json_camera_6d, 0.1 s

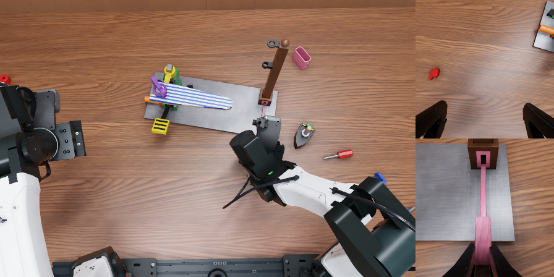R 139 3 931, 11 -44 89, 99 15 -4, 13. L -298 -2 718, -6 -13 99, 99 -12 5, 69. Camera 912, 0 -33 -95
{"right": {"position": [0.139, 0.003, 0.931], "rotation": [0.119, -0.887, -0.446, 0.987, 0.155, -0.044], "gripper": 0.013}, "left": {"position": [-0.298, -0.002, 0.718], "rotation": [-0.109, -0.984, -0.141, 0.992, -0.117, 0.048], "gripper": 0.069}}

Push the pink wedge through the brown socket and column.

{"right": {"position": [0.138, -0.001, 0.927], "rotation": [0.127, -0.882, -0.454, 0.986, 0.162, -0.039], "gripper": 0.000}, "left": {"position": [-0.298, -0.002, 0.718], "rotation": [-0.108, -0.984, -0.140, 0.992, -0.115, 0.047], "gripper": 0.070}}
